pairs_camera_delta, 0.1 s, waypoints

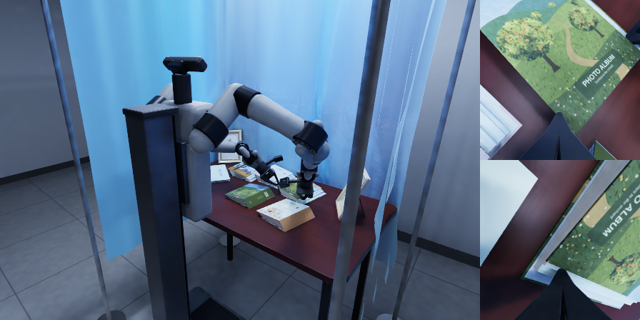R 283 170 1293, 5 73 69, 17 -68 71, 0. L 181 116 1387, 70 71 9, -7 19 -98, 0. Camera 626, 0 -94 -34

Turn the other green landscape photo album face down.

R: position x=-17 y=+8 z=-2 rotation rx=-0.9 ry=-1.2 rz=+0.4 | L: position x=-8 y=+4 z=+0 rotation rx=-0.3 ry=-0.3 rz=+0.3
